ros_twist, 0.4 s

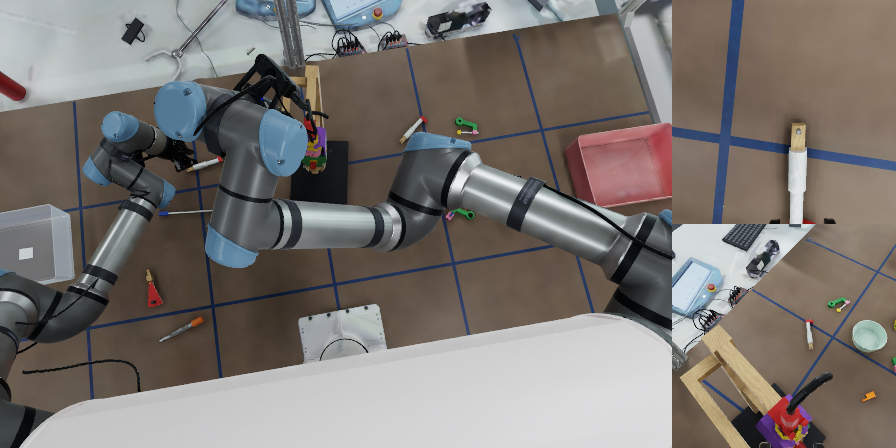R 513 24 585, 28 -41 -87, -84 -54 -1, 31. L 679 376 96, 4 -26 -97, 99 15 0, 31. Camera 155 -8 1347, 18 -3 -98, -18 -98 -1

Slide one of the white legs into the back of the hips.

right_twist: {linear: {x: 0.000, y: 0.000, z: 0.000}, angular: {x: 0.00, y: 0.00, z: 0.00}}
right_gripper: {position: 0.031}
left_twist: {linear: {x: 0.001, y: -0.005, z: -0.057}, angular: {x: 0.00, y: 0.00, z: 0.00}}
left_gripper: {position: 0.031}
